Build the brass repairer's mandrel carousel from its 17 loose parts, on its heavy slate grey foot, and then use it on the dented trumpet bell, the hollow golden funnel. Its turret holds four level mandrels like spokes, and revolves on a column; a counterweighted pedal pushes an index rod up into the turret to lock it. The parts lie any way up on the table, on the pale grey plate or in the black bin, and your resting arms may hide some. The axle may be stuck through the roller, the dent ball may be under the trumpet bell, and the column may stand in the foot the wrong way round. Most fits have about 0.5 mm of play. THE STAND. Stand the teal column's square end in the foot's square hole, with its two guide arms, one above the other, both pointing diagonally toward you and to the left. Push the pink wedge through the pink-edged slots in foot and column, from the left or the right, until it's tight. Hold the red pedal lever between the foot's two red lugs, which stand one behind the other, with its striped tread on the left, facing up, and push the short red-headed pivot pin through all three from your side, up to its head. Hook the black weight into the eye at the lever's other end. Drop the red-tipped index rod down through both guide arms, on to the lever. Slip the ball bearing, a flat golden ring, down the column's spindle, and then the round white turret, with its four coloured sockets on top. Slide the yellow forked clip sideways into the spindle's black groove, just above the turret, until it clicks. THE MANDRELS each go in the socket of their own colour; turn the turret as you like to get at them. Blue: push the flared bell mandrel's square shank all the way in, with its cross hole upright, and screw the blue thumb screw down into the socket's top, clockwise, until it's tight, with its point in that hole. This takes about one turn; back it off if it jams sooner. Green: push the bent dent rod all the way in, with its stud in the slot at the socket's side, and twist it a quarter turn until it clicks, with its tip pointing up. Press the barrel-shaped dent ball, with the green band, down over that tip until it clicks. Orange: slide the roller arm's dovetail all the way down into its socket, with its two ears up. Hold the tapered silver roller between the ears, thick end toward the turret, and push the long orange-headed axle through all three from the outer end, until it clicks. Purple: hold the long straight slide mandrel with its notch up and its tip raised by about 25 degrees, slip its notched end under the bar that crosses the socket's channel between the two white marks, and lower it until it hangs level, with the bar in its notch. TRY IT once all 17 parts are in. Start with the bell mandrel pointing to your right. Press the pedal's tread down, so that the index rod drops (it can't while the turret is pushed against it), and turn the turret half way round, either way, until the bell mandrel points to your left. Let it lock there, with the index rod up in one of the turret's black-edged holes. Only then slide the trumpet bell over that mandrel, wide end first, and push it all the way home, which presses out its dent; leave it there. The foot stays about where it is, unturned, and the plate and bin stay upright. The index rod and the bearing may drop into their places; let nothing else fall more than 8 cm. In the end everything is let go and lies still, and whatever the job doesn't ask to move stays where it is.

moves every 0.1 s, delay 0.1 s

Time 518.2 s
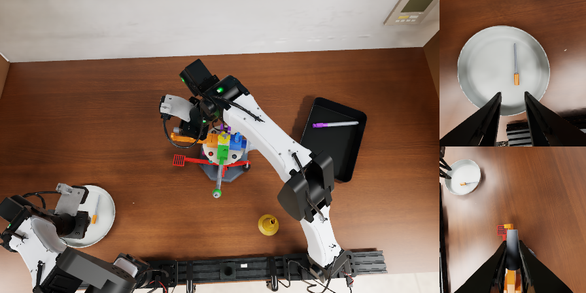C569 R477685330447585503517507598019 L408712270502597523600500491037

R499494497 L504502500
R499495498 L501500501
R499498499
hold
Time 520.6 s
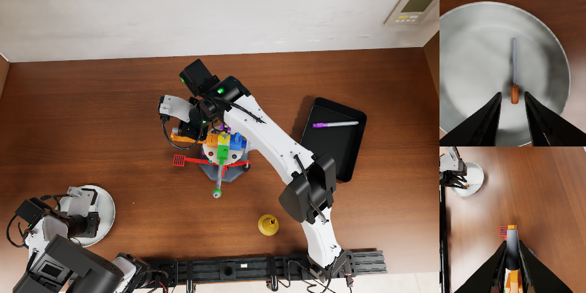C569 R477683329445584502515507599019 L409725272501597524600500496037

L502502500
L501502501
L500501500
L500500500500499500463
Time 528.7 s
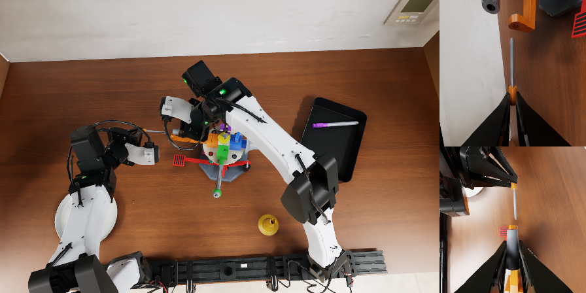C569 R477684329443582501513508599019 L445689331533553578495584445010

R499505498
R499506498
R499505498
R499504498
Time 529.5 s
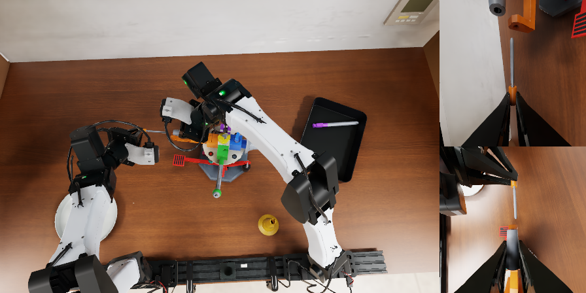C569 R477686328443582500513508599019 L445689331533553578495584445010

R500502500
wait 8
R500502499501500499490
R499502499501500498490
R499504499
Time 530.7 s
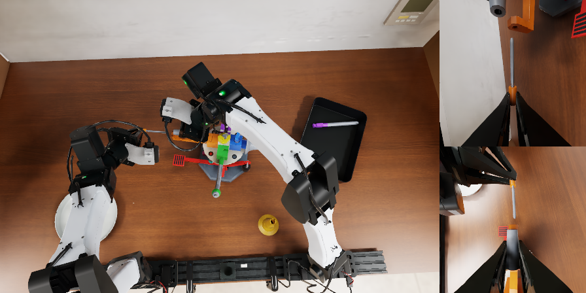C569 R477686329444583502513507599019 L445689331533553578495584445010

R499506499
R500507499
R500509499
R500511498
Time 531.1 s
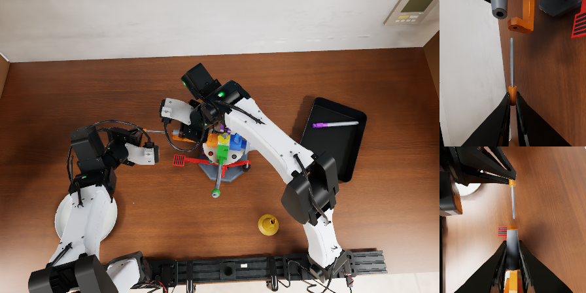C569 R477687329445583502513506599019 L445689331533553578495584445010

R499509499
R499506499
R499503499
R499501499
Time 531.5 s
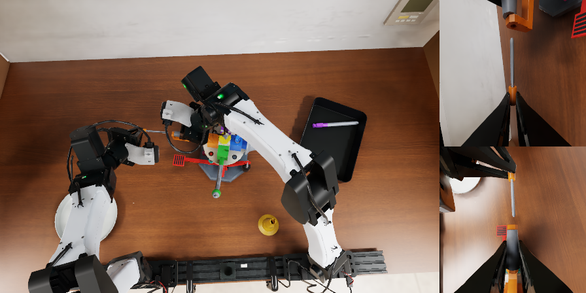C569 R477689329445584502514506599019 L445689331533553578495584445010

R499502499
R499501499
R499501499
R499501498
R499501499
R499501499
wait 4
R500502499500501501490 L502500500501501500491
R500502500501502502490 L503500500
R501501499 L504501500
R501495499 L505501500501502500491
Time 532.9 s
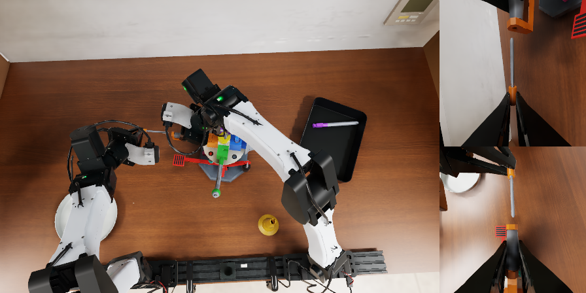C569 R477692329445583503514506599019 L446689331533553578494584446010

R501492499500503502490 L505502499501502500491
R501493500500503502490 L505503499501503499491
R501493500500503501490 L504503499
R500494500 L503505498
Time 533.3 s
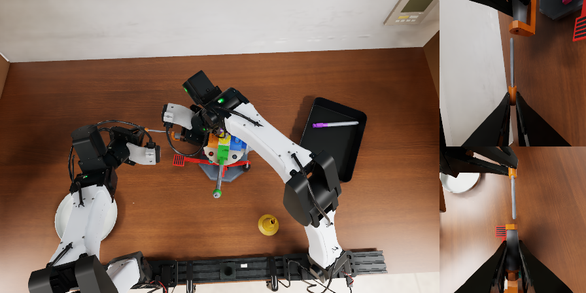C569 R477692329444583503514506599019 L447688331535552578493585447010

R500496501 L502505498
R500497501 L501506498
L501506498
L501506498
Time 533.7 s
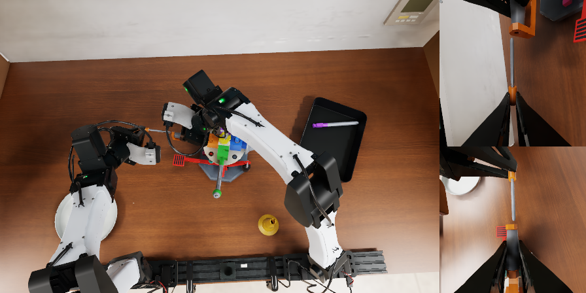C569 R477691329444583504516506599019 L447687331536551578493585448010

L501507498
L501506498
L500504499
L500502500
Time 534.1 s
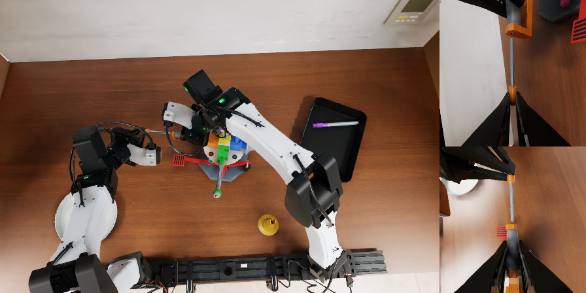C569 R477691329444583504516506598019 L447689331536551578493585447010

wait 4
L500499500
L500499499
R500498500 L501498499
R500498500 L501498499
R500498500 L501498499
R500498500 L500498499
R500498500 L500498499
L500498499
L500498499
L500498499
L500498499
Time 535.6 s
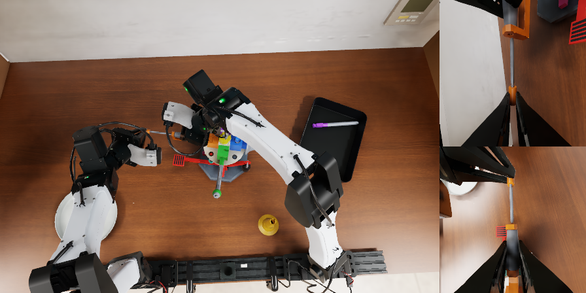C569 R477690329444583505516506598019 L448689330536552577493584447010

L500498500
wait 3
L500500499
L501499499
L502500499
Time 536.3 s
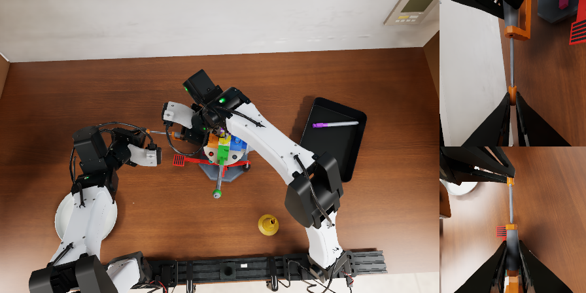C569 R477690329444583505516506598019 L448689330536551578493585447010

L502501500
L501502500
L501501500
L501501500
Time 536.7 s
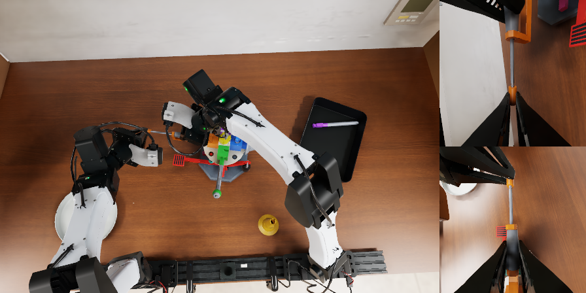C569 R477690329444583505516506598019 L449688330537551578493585447010

L501501499
L502501499
L502501500
hold
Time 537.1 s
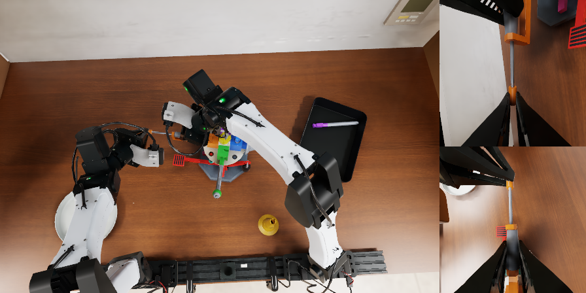C569 R477690329444583505516506598019 L449688330537552577493585447010

hold
hold
hold
L501500500
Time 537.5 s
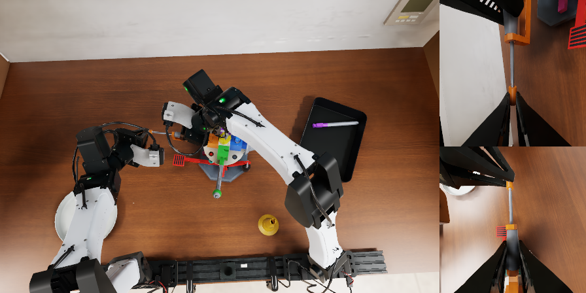C569 R477690329444583505516506598019 L449689330536552577493584447010

L502500500
L504500500
L505500499
L505500499
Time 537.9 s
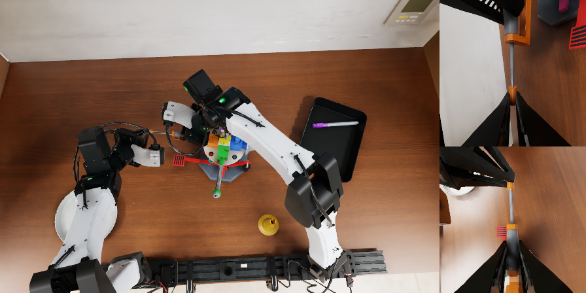C569 R477690329444583505516506598019 L450689330535552578493584447010

L505500499
L505500499
L506500499
L506500499
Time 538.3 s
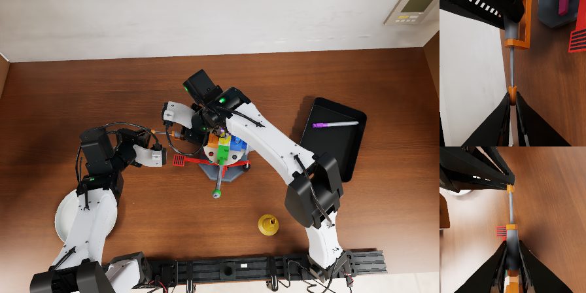C569 R477690329444583505516506598019 L451689330536552578493585447010

L505501499
L503500499
hold
hold
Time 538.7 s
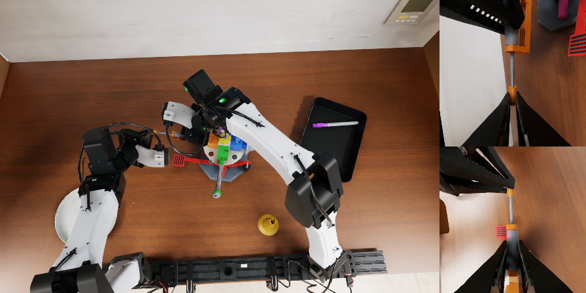C569 R477690329444583505516506598019 L452689330536552578493585447010

hold
L503500500
L504500500
L505500499
L506500499
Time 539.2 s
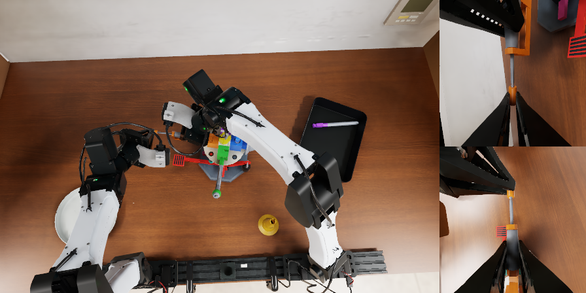C569 R477690329444583505516506598019 L453689330536552578493584447010

L508501499
L509501499
L508501499
L508500499
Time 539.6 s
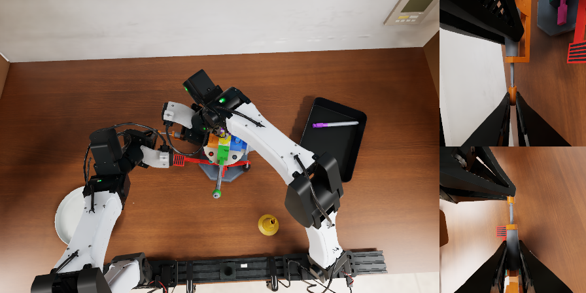C569 R477690329444583505516506598019 L456689329536552578493585447010

L507500499
L507500499
L506500499
L506500499
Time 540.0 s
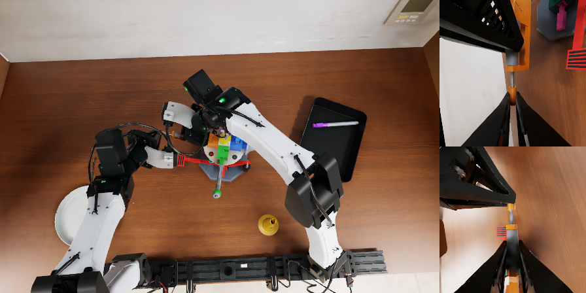C569 R477690329444583505516506598019 L459689329536552578493584447010

L503500500
hold
hold
hold
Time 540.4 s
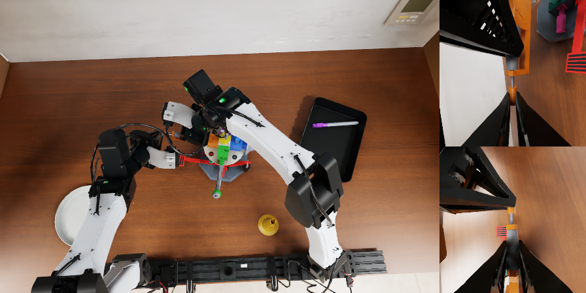C569 R477690329444583505516506598019 L460689329536552578493584447010

L502500500
L503500500
L505500499
L505500499
L505500499
L505500500
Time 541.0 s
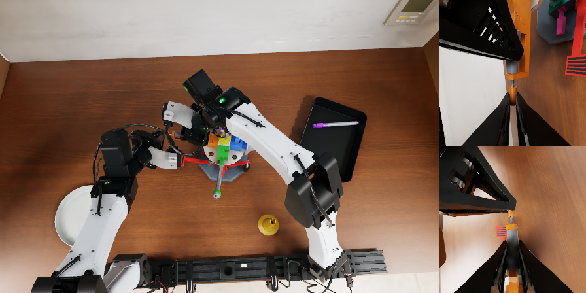C569 R477690329444583505516505599019 L461689329536552578493584447010

L507501499
L508501499
L508501499
L509501499
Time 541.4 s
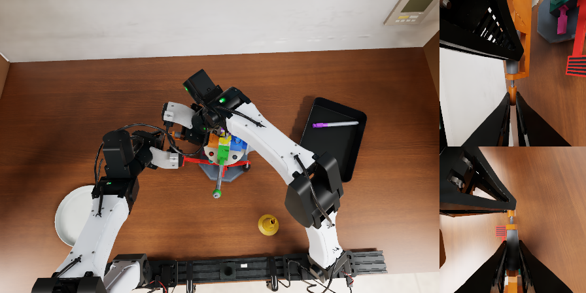C569 R477690329444583505515504599019 L461689329534552578493585447010

L510501499
L512501498
L513501498
L514501498499503498491
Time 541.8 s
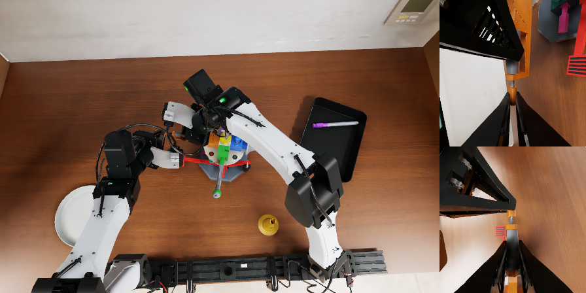C569 R477690329444583505515504599019 L461689329532552579493585447010

L514501497499503498491
L514501497499504497491
L514501497499505497491
L514501497499505497491
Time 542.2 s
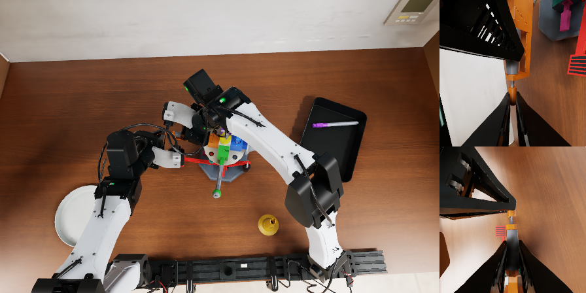C569 R477690329444583505516505599019 L461689329530552580493585447010

L514501497499505496491
L514501497499505496491
L514501497499505496491
L514501497499505496491
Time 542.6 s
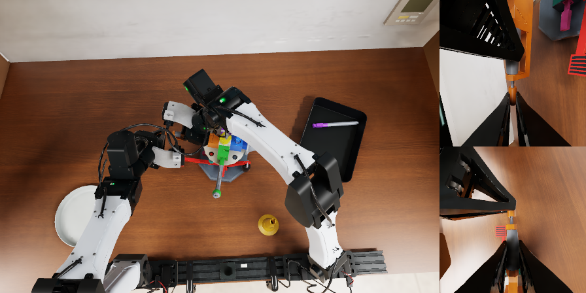C569 R477690329444583505517505598019 L461689329530552580492585448010

L514501497499505496491
L514501496499505496491
L513501497499505496491
L513501497499505496491
